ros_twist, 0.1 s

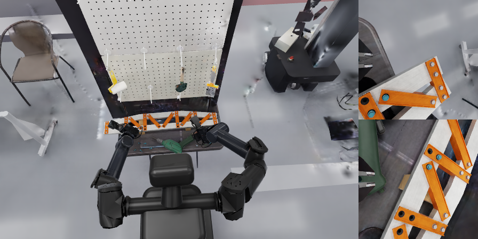R 509 -154 89, 45 25 -86, 49 -87 0, 9. L 513 338 92, 20 47 -86, 92 -39 1, 9. Camera -129 -26 1452, 49 -2 -87, -5 -100 -1

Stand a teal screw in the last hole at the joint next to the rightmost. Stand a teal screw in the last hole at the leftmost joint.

right_twist: {linear: {x: 0.102, y: 0.120, z: 0.051}, angular: {x: 0.31, y: -0.65, z: -0.18}}
right_gripper: {position: 0.000}
left_twist: {linear: {x: 0.075, y: -0.024, z: 0.058}, angular: {x: 0.63, y: -0.43, z: -0.92}}
left_gripper: {position: 0.000}
